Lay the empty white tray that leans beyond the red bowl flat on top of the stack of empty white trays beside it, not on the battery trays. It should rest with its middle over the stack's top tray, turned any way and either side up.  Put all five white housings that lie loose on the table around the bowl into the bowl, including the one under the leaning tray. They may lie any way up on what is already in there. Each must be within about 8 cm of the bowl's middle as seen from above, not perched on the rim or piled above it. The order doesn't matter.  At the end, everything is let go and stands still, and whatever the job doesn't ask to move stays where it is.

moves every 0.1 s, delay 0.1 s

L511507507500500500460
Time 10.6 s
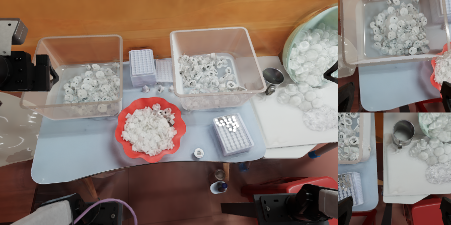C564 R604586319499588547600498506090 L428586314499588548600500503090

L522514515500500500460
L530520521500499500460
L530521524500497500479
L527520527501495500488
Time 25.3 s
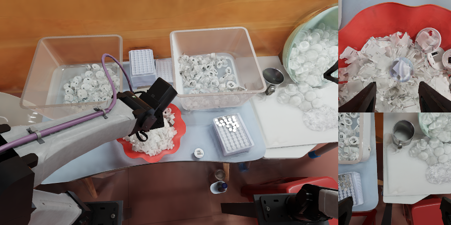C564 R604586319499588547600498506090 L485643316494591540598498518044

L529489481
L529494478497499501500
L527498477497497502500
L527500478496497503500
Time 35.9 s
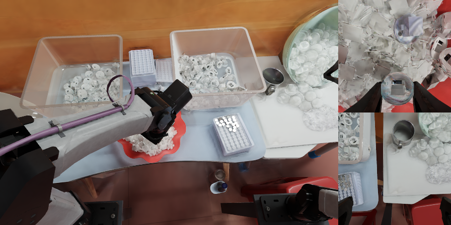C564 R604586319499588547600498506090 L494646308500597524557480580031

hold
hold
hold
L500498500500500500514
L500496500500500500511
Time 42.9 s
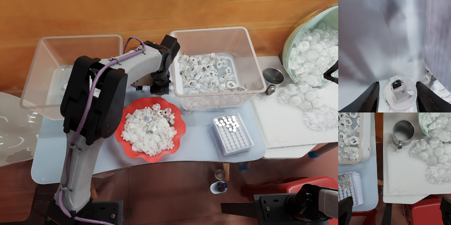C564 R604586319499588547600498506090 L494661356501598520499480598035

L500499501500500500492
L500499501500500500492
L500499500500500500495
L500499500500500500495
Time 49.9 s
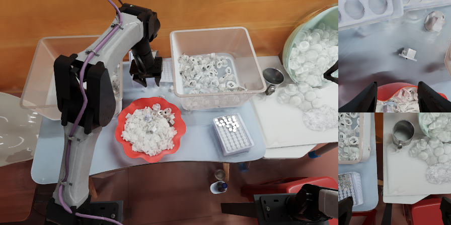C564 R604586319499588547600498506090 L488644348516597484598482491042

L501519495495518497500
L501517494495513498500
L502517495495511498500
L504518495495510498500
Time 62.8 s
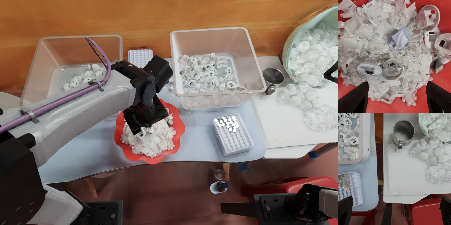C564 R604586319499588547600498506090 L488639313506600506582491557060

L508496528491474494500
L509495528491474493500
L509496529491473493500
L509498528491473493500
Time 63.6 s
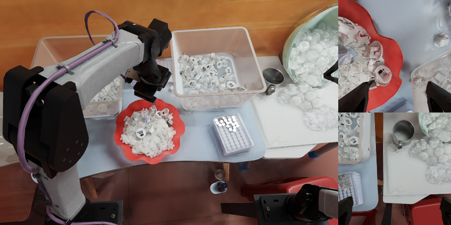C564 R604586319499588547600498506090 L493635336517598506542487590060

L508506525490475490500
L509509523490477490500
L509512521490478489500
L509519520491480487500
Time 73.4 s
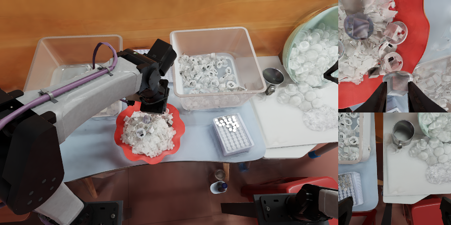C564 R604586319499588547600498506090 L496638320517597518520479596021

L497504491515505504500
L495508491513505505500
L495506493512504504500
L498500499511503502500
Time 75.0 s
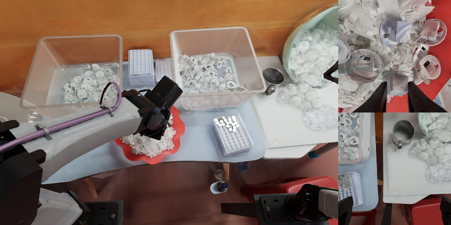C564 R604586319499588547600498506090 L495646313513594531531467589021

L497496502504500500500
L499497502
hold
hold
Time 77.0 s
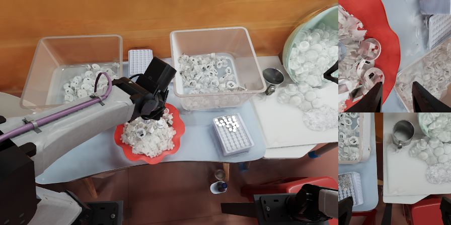C564 R604586319499588547600498506090 L494637333515584552522446581030

L506492559518494493500
L505492560519494493500
L504492559519494492500
L504496559520494492500
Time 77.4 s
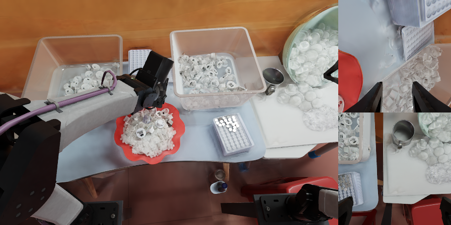C564 R604586319499588547600498506090 L495638346515576563515435574030

L504499560520493491500
L504499555519494491500
L505504549517493492500
L506505543516493493500
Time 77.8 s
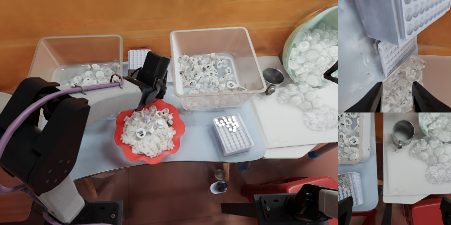C564 R604586319499588547600498506090 L495643359515566573507425566030

L506503535514494494500
L505505527510494493500
L503505521507494491500
L503504518506494491500
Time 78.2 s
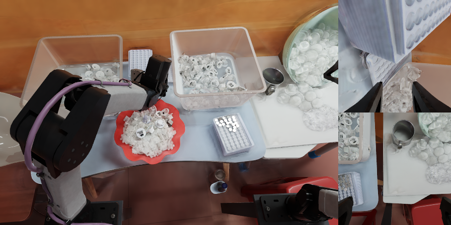C564 R604586319499588547600498506090 L496647364514560579503420560030

L503507514503496493500
L503507511501496495500
L503508509500497496500
L503507509500498497500
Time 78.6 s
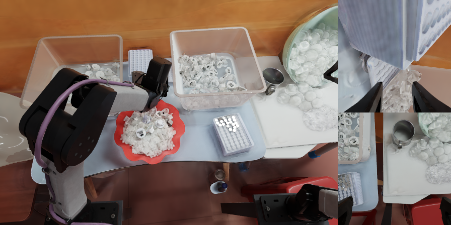C564 R604586319499588547600498506090 L496649365514560579498420560030

L504507506501500499500
L505507503501501501500
L506506502502502502500
L503505503
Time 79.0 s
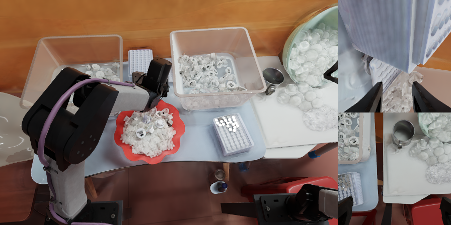C564 R604586319499588547600498506090 L496650365513560579499420561030

L503505503
L502506503
L501507503
L501507503
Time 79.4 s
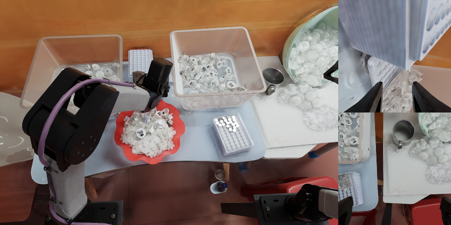C564 R604586319499588547600498506090 L497650365514559580500420560030

L501506502
L501504502
hold
hold
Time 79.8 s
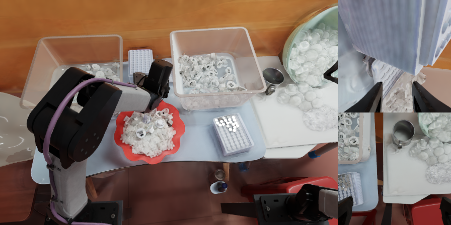C564 R604586319499588547600498506090 L497652366514559580500420560030

hold
hold
L503502498
L505504496
L505504495
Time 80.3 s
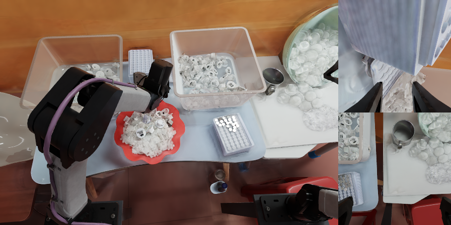C564 R604586319499588547600498506090 L497652366514559580501419559030

L505507494
L504509494
L503511494
L502512496
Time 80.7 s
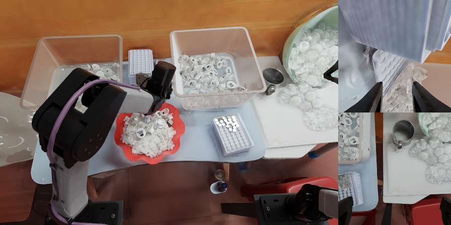C564 R604586319499588547600498506090 L500653365514558580502419558030

L500510498
L499509502
L500507505499498499500
L501505508499497498500
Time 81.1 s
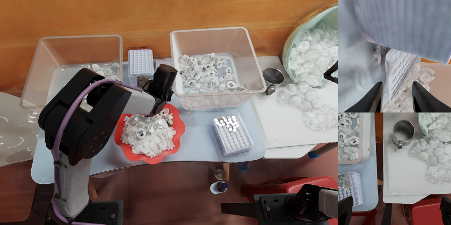C564 R604586319499588547600498506090 L500657364514559579502420560030

L501500508500497498500
L501499509500498498500
L500501508
L500503508
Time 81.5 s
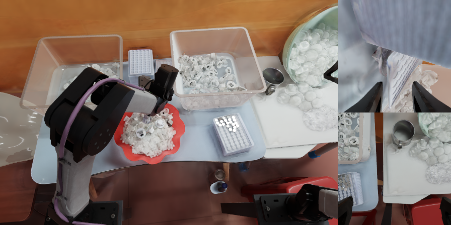C564 R604586319499588547600498506090 L501657366513559580501419559030

L500502504
L499500503
L499499502
L499499502
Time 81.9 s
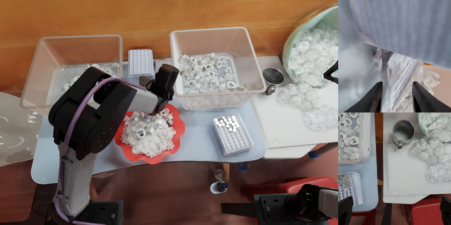C564 R604586319499588547600498506090 L502658367513559580501419559030

L499498502
L499498502
hold
hold
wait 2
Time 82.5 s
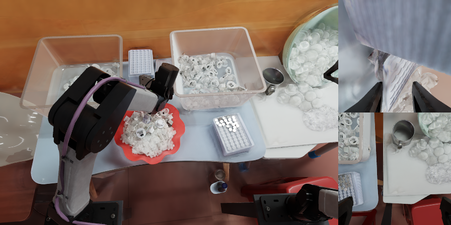C564 R604586319499588547600498506090 L501658368513559580500420559030

hold
hold
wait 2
L501499501500500500495
L501499501500500500495
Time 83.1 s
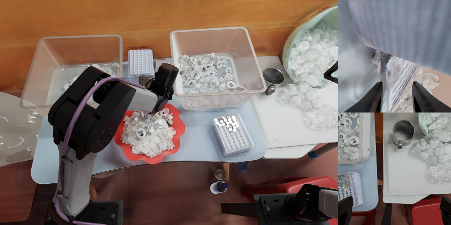C564 R604586319499588547600498506090 L501658367513559579500420560028

L501499501501500500494
L500500500500500500494
L500500499500500500494
L500501499500500500494
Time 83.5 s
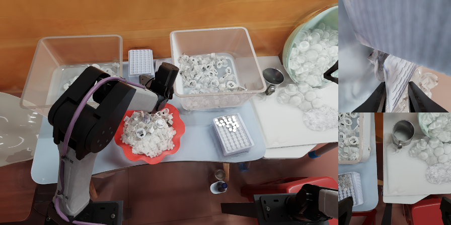C564 R604586319499588547600498506090 L501658368513559579500420560020

L500501499500500500494
L500501499500500500494
L500501499500500500494
L500501499500500500495
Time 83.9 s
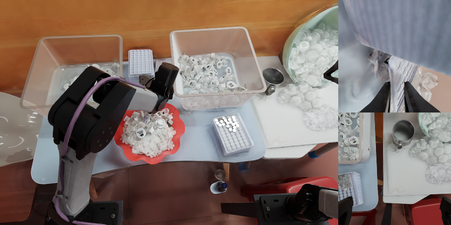C564 R604586319499588547600498506090 L501658368513559579500420560011

L500501499500500500495
L500500499500500500495
L499502499500500500495
L498505497498500501495
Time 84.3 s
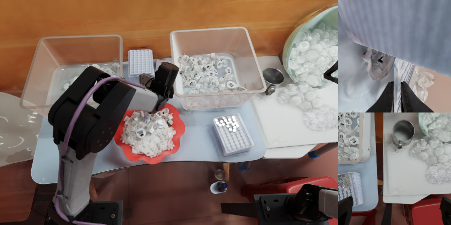C564 R604586319499588547600498506090 L502656369514557581499418558006

L498506496497500502495
L498508495497500502495
L497508495497500502507
L497508495497500502500
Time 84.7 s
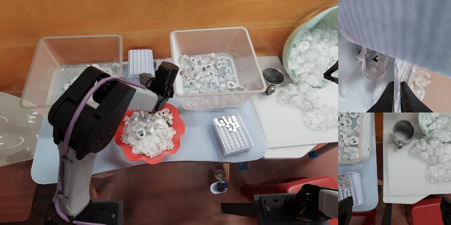C564 R604586319499588547600498506090 L502656369514556581498418557006

L497508495497500502500
L497508495497500502500
L498507496497500502500
L498506496497500502500
L498506496497500502500
L498506496497500502500
L498506496497500502500
L498506496
L498505497
L498504497
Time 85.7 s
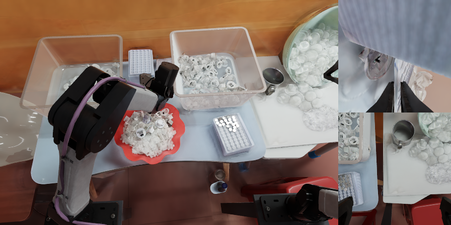C564 R604586319499588547600498506090 L502657369514557581499419558007

L498503498
L499503498
L499503499
L499502499
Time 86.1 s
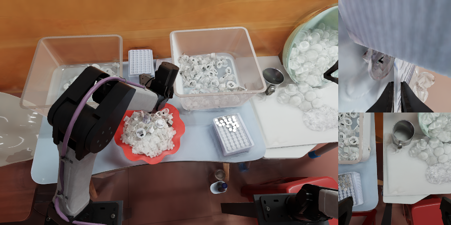C564 R604586319499588547600498506090 L501657368513558580499419559007

L499502499
L500502499
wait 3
L500496498501503503500
L501490496502505505500
L501488497504507509500
L501488500506508511500
L501487504508509512500
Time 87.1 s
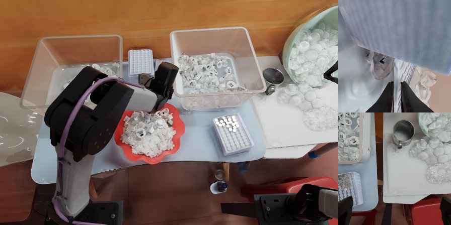C564 R604586319499588547600498506090 L500656367512559580507420559007

L502486505510510513500
L502484506512511512500
L503482506513512511500
L504480507513513510500
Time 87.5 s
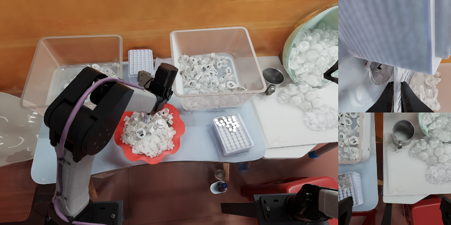C564 R604586319499588547600498506090 L499657367510558581523419554007

L505477508514514509500
L508475509514515508500
L509473509515516507500
L511471510515517507500
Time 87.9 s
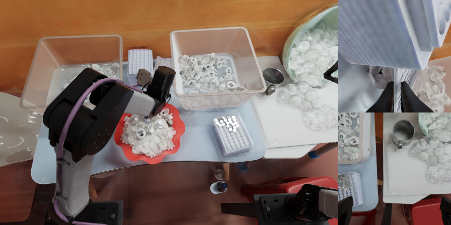C564 R604586319499588547600498506090 L497657366511555583538421548007

L512469511516518506500
L513467511516519506500
L513467509516519506500
L514465509517519506500
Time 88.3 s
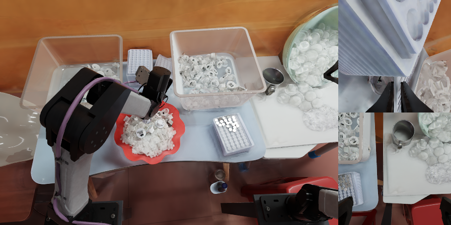C564 R604586319499588547600498506090 L496656367516553583552424539007

L514464508517519506500
L513462508518519505500
L511460509519519505500
L510457510521518503500
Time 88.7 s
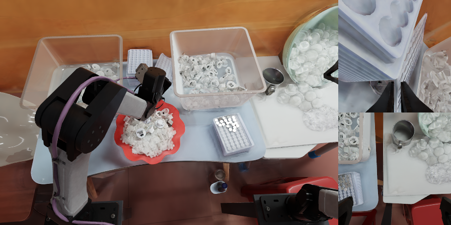C564 R604586319499588547600498506090 L496656366522552582564428528007

L508454512522516502500
L507450512523513500500
L507447513524511498500
L506441514525506495500
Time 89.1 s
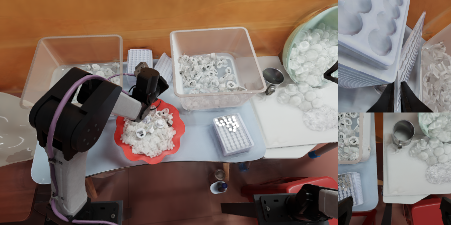C564 R604586319499588547600498506090 L495655365529550582571431517006

L504436515526503492500
L501426516526495488500
L502428517524495487500
L500420518524489484500
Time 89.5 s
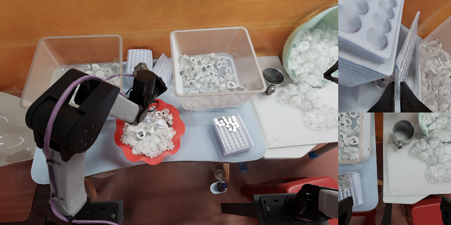C564 R604586319499588547600498506090 L493653364529547583571431515005

L502423519524491485500
L503427519524493486500
L503427518524489483507
L504430518523490484500
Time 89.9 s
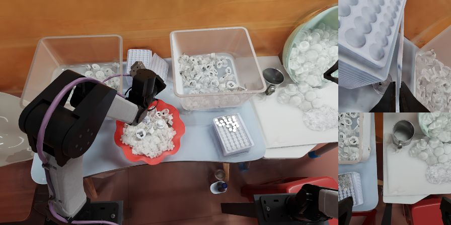C564 R604586319499588547600498506090 L492650364524545586568429518003

L504430518523492485500
L502426518524488482500
L502427518524490483507
L503428518524492484500
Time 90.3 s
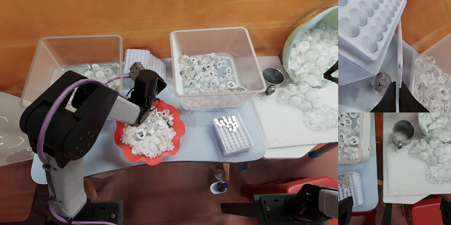C564 R604586319499588547600498506090 L491649364517543588563426524002

L505430518524495486500
L504428517524490482500
L505429517524491483500
L506429517524492484500
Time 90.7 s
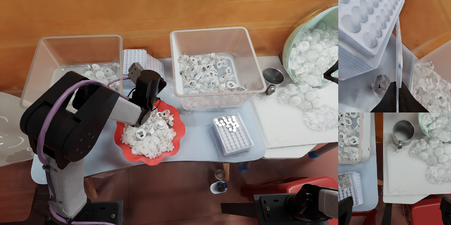C564 R604586319499588547600498506090 L490648364513542590560424527002

L506430518524495485500
L506430518524496486500
L506430519524497486500
L504428519525490482500
